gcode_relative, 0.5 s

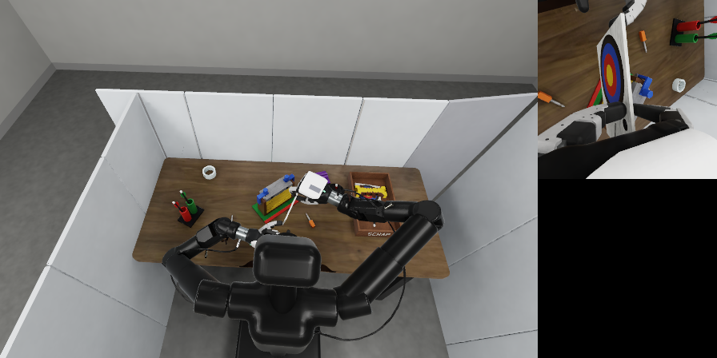R 387 -60 306, 21 51 -83, 33 77 56, 4, tips -5 132 176, -4 154 173, -14 122 115, -33 124 111, -52 127 109. L 288 -16 240, 65 -76 -5, -76 -64 -10, 30, tips 9 118 180, 8 166 177, 17 124 115, 36 124 110, 55 128 108. Camera -186 30 1253, 57 1 -82, 1 -100 -1

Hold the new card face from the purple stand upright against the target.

T1 G91 G1 X0.1 Y-0.3 Z-0.7 A0.1 B-0.2 C0.5 S0.0
T2 G91 G1 X34.2 Y-8.2 Z0.8 A3.1 B-0.5 C0.3 S36.5
